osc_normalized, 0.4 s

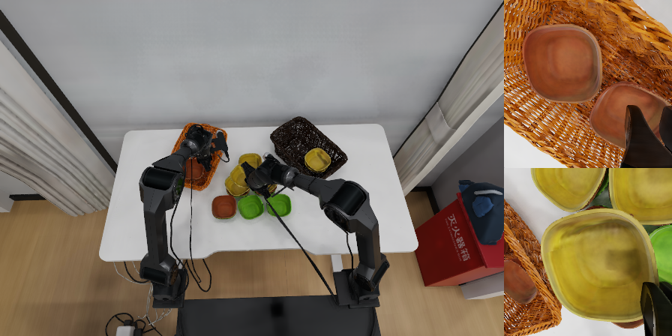R 319 42 160, 26 25 -93, -73 -59 -36, 3. L 448 225 131, 24 10 -97, -91 -32 -26, 20. Camera -188 31 1152, 50 1 -87, 0 -100 -1

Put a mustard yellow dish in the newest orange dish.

[-0.349, 0.336, -0.224, -0.012, -0.037, 0.220, 1.00, 0.160, 0.036, -0.175, -0.015, 0.024, -0.059, 0.50]
